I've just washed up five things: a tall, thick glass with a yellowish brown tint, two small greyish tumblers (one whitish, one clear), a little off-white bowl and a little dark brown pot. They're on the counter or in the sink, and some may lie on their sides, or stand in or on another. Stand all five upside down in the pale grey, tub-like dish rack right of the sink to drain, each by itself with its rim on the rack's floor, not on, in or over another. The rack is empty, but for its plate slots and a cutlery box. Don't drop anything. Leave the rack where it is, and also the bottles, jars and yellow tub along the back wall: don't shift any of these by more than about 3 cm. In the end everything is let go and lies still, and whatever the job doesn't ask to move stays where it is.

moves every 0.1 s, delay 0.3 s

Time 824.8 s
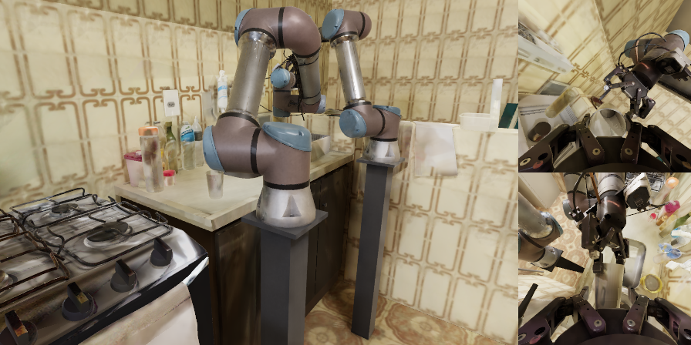C516 R550500661491596474405500531080 L548499655533506594568429481071

R498501499476500508500 L500504501513500495490
R499501499477501508500 L500504501513500495490
R499501500479501507500 L500504500512500496490
R499501499479501507500 L500504500512500496490
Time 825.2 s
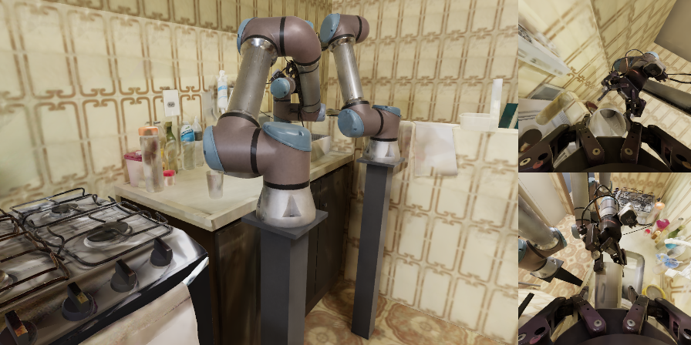C516 R550500660485588456405499532080 L548500655533494594565429473071

R499500500480500507500 L500504501512500496490
R499500500480500507500 L501504501511500496490
R499500500480500507500 L501504501511500496490
R499500500483500505500 L501503501509500497490
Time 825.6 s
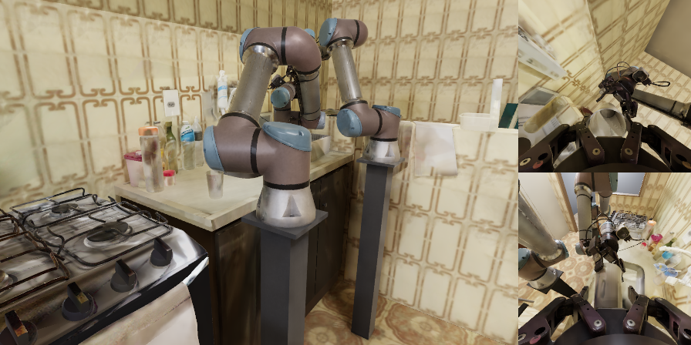C516 R550500660479578441405499532080 L548501655533483593563430465071

R499500500483500505500 L500503501509500496490
R498500500483501506500 L500503501510500496490
R498500500481501506500 L500503501511500496490
R499501500485501505500 L500503501509500497490
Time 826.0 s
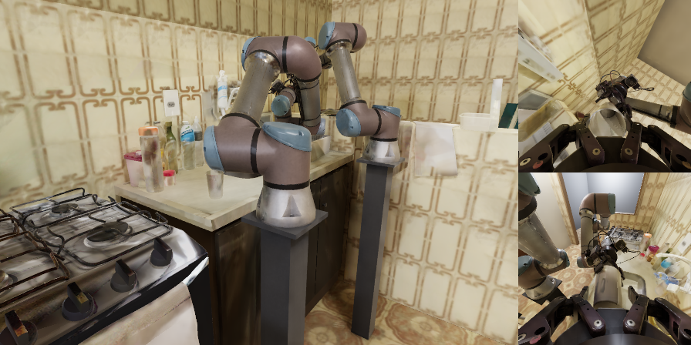C516 R550500660475566429405499532080 L548501655532474591561432459071

R499501500484500505500 L501503501509500497490
R499501500484500505500 L501503501509500497490
R499500500486500505500 L501503501507500497490
R499500501489500504500 L500503501505500498490
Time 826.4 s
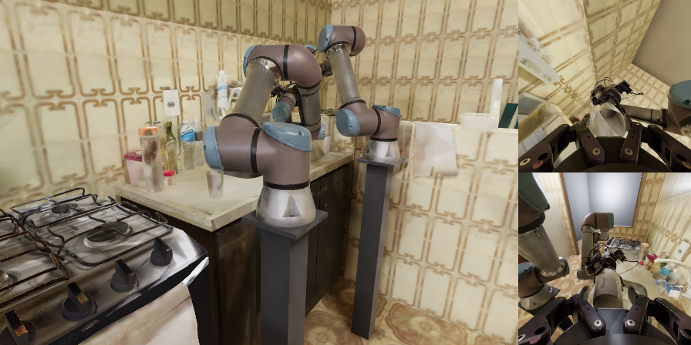C516 R550500660472555421405499533080 L548502655531465588559434453071

R499500501493500502500 L500502501503500499490
R499501501496500501500
hold
hold
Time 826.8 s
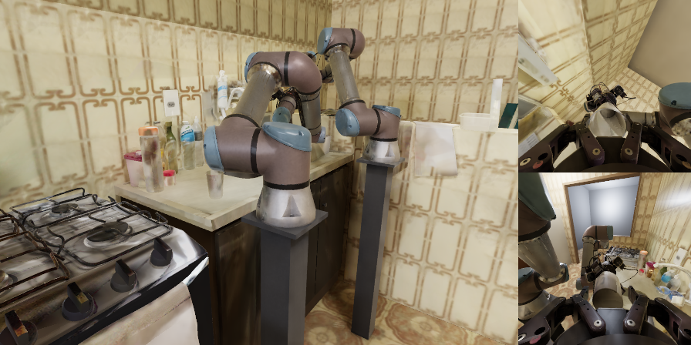C516 R550500659471545416405499533080 L548502656530459586557435450071

hold
hold
hold
hold
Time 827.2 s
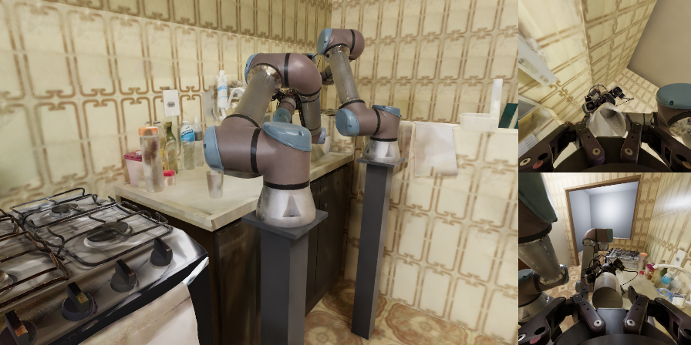C516 R550500660470542415405499533080 L548502656530458586557436449071

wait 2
R501500499500500500494
R502500499500500500494
R503500499500500500494
R503500499
R503499499500500500460
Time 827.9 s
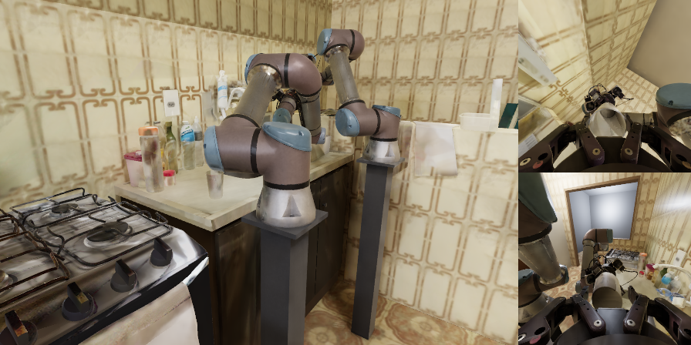C516 R549500660470542414405499533080 L548503656530458586557436449071

R502499499500500500460
R501499499500500500460
R501499499500500500460
R500499500500500500460
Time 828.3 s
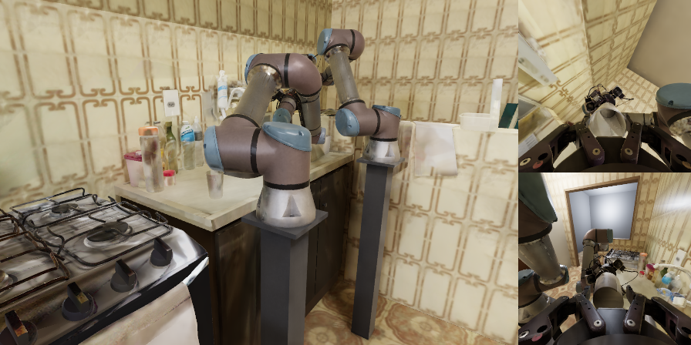C516 R550501660470542414406500533074 L548503656530458586557436449071

R500500500500500500460
R500500500500500500460
R500500500500500500460
hold
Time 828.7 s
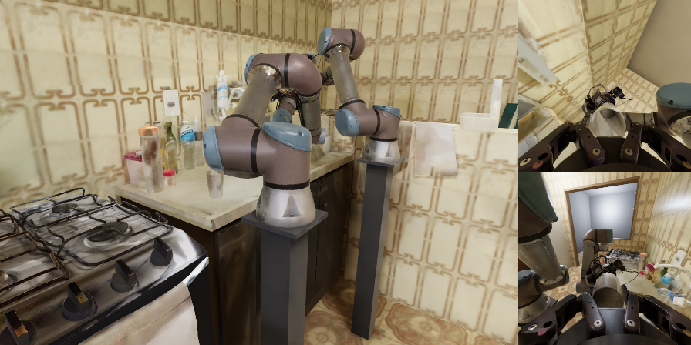C516 R550500659470542414406500533057 L548503656530458586557436449071

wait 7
L499499500500500499516
L499499500500500499516
L499499500500500499516
L499499500500500500516
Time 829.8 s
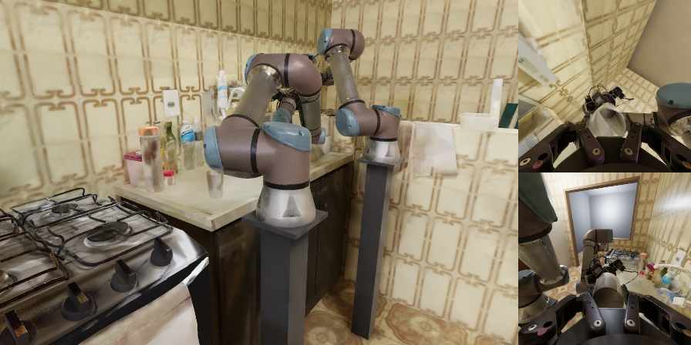C516 R550500659470542414406500533057 L548503656530458586557436449071

L500499500500500500515
hold
hold
hold
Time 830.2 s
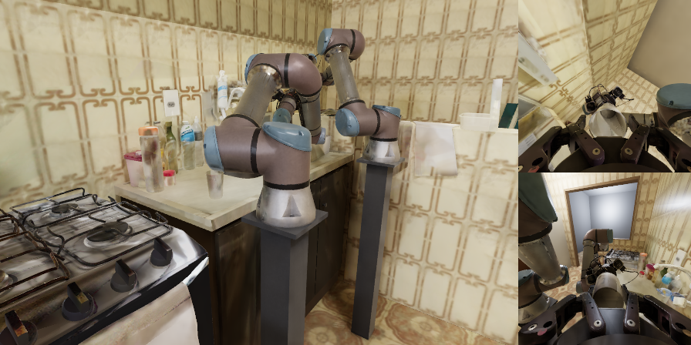C516 R550501659470542414406500533057 L548503656530458586557435449087

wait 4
L498503495
L496505490
L496505490
L495505487
L494505485
L494505484
L494505484
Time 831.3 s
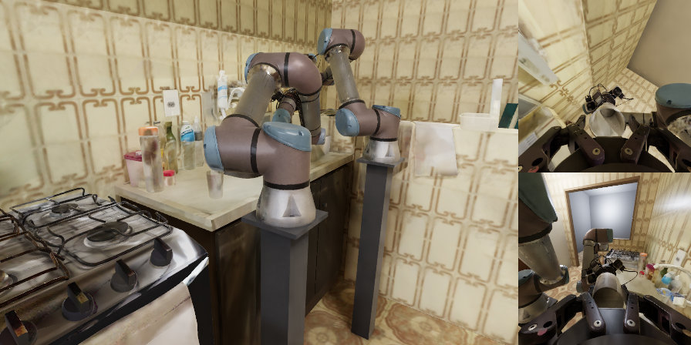C516 R550500659470542414406500533057 L548504654530458586557436449087

L494505484
L494504486
L495504487
L495503488
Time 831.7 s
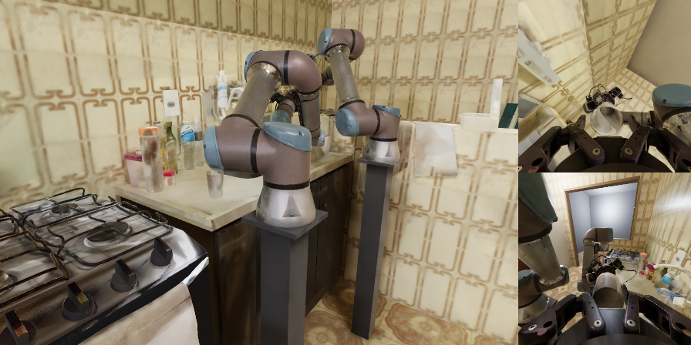C516 R550500659470542414406500533057 L547505651530458586557436449087

L496503489
L496503490
L497502493
L497502493
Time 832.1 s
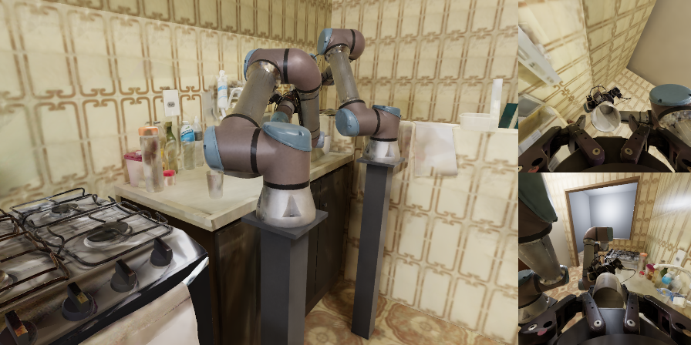C516 R550500659470542414406500533057 L545506647530458586557436449087

L497501494
L497501494
L497501494
L497501494
